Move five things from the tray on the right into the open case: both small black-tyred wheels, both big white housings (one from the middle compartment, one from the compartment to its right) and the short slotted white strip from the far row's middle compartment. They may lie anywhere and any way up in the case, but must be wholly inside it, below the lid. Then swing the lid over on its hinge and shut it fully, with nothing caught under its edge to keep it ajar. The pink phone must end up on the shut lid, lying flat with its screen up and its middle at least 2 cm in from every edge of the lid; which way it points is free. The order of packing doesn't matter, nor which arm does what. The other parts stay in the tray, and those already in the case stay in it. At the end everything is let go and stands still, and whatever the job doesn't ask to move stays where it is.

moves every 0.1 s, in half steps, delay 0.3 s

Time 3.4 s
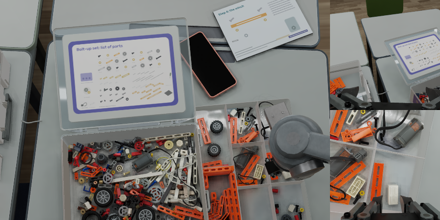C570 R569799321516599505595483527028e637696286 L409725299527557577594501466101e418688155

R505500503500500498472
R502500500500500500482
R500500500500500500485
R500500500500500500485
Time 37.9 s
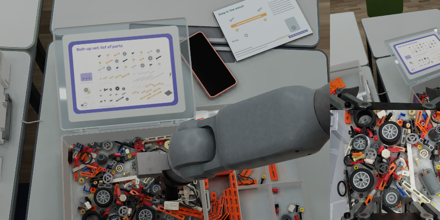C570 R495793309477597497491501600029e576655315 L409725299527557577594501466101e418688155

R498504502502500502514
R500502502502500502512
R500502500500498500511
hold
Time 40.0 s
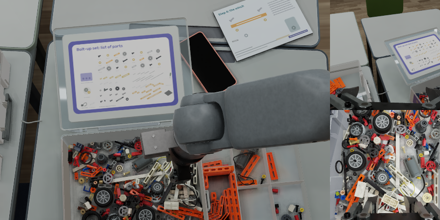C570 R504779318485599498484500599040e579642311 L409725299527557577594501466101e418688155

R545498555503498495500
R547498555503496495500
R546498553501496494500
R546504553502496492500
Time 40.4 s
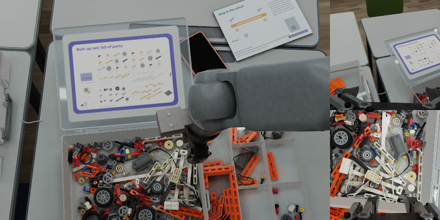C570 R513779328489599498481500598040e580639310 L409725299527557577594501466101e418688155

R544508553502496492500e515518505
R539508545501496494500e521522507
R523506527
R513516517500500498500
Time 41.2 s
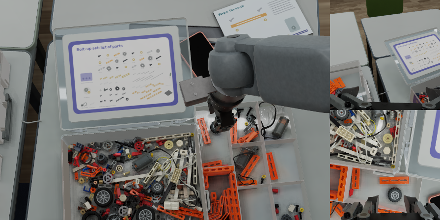C570 R528782345497600500476499597040e583642311 L409725299527557577594501466101e418688155

R507514506e515524507
R502512502
R502510502498498500500
R501510504
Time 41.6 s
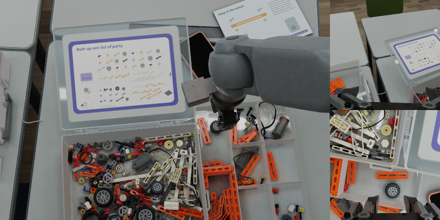C570 R530786347499600500474499597040e582645312 L409725299527557577594501466101e418688155

R503510505500500498500
R504510501
R502506500e510512502
Re512512503
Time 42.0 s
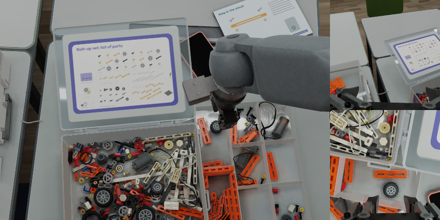C570 R530788348500600500474500596040e583648313 L409725299527557577594501466101e418688155

R497500497
R497500497
hold
hold
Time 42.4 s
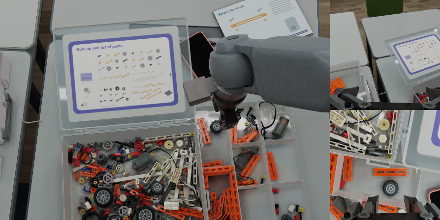C570 R531788348500600500474500596040e584649313 L409725299527557577594501466101e418688155

R498518498
R498536500
R500548500
R502548500
R502540500e507542508
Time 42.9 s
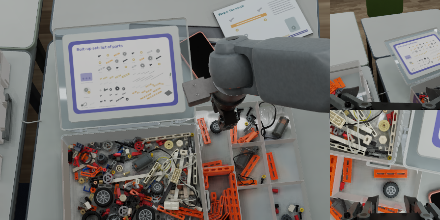C570 R531790348500600500474500597040e584651313 L409725299527557577594501466101e418688155

R500532502e509538506
R498522500
R500514500
R500506502500500500460
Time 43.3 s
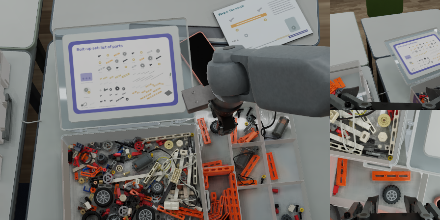C570 R531799348500600500474500596040e583658315 L409725299527557577594501466101e418688155

R499502504500498500460
R500500502500498500471
R500500500500500500472
R500500500500500500472
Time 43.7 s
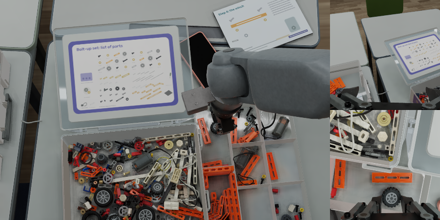C570 R531801348500600500474501597029e584661316 L409725299527557577594501466101e418688155

hold
R500482500
R500464500
R499438504
R500424502
R497450503e523474491
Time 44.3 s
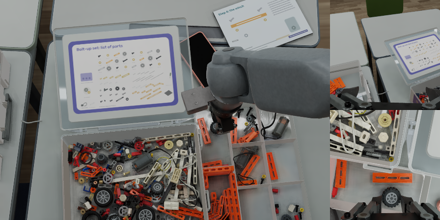C570 R531800347500600499473501596029e584659315 L409725299527557577594501466101e418688155

R498482502e515498497
R499500496
hold
hold
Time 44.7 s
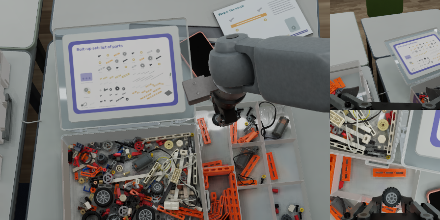C570 R531789348500600500473500596029e587652313 L409725299527557577594501466101e418688155

hold
R488472491501500504490
R477444485501502506490
R454446478500502508490
R441466469500500510490
R444482465498500508490
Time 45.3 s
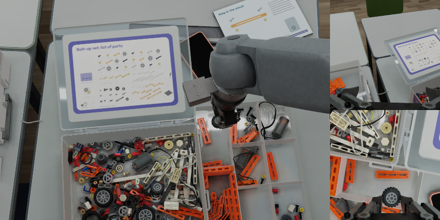C570 R530786347499600499474500597029e588652313 L409725299527557577594501466101e418688155

R444490465499500506490
R438496466500500508490
R441500463498500508490
R443504461499502506490e469498503
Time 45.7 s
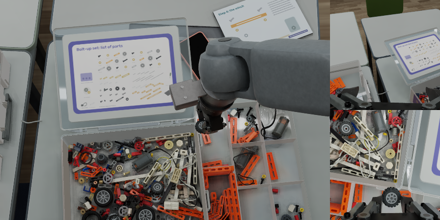C570 R519779341493600499475499597029e589649312 L409725299527557577594501466101e418688155

R437504462500502508490e462496504
R444504465501500506490
R456526474498500508490
R464544476498500508490
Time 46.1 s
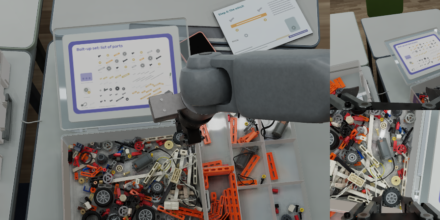C570 R507779334488599499477498597029e585650313 L409725299527557577594501466101e418688155

R476544480499502506490
R486536491e485518505
R494532499499500504490e487512503
R502530502
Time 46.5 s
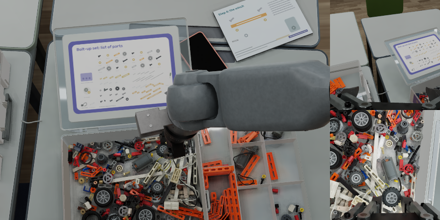C570 R499785329483598499478497597029e581654315 L409725299527557577594501466101e418688155

R502526502500500502490
R500520502
R502512502
R502510502
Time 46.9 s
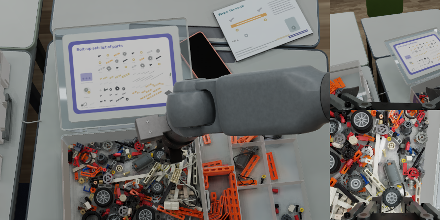C570 R497790328480598498478498597029e579658315 L409725299527557577594501466101e418688155

R500512502
R500514500
R500514500
R500514502
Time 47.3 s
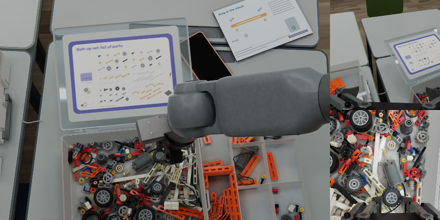C570 R497793328480598498478498597029e579659316 L409725299527557577594501466101e418688155

R500510502
R500504502500500500518
R502502502500500500518
R502502500500500500516
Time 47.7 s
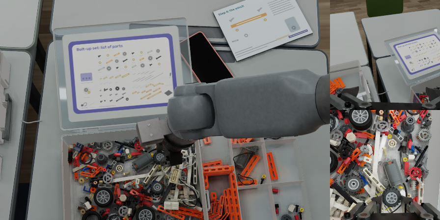C570 R497795328480598498478498597029e578661316 L409725299527557577594501466101e418688155

R502502500500500500506
hold
hold
hold
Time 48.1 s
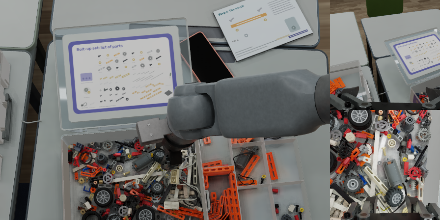C570 R497795328480598498478498597045e578661316 L409725299527557577594501466101e418688155

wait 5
R498470500499506506500
R498438500495512511500
R501422506490520516500
R506426510487526522500
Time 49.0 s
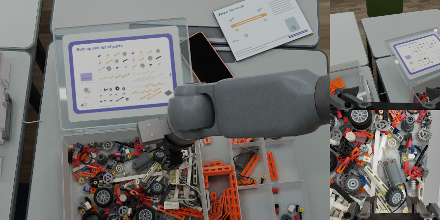C570 R498795328479598497478498598046e580661316 L409725299527557577594501466101e418688155

R520446521487528524500
R529464529489528524500
R541480538487528524500e571502476
R548488541485528523500e567508476
